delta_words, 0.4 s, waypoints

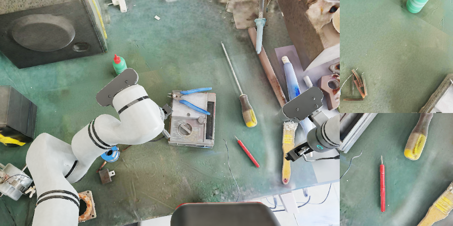R 324 821 134, -3 100 -3, 82 4 57, 22. L -29 804 216, 8 97 21, 77 -19 61, 30. Camera 912, 0 96 28, 100 0 0

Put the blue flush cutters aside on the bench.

R up 1 away 1 tipaway 0 open 1 L right 133 down 20 away 33 tipnear 9 ccw 20 tipright 1 close 1
